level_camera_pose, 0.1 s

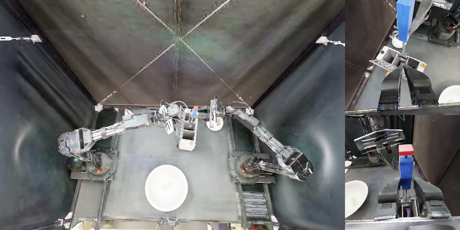R 131 774 383, -96 25 13, 14 0 99, 22. L 49 807 364, 74 61 28, 35 1 -94, 0. Camera 1135, 1 90 44, 100 -1 0
R533694346404525513514500599022 L512702341574561528535501406000

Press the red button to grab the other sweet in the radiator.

R532695350404526514515502599000 L513697343576557530536501407000
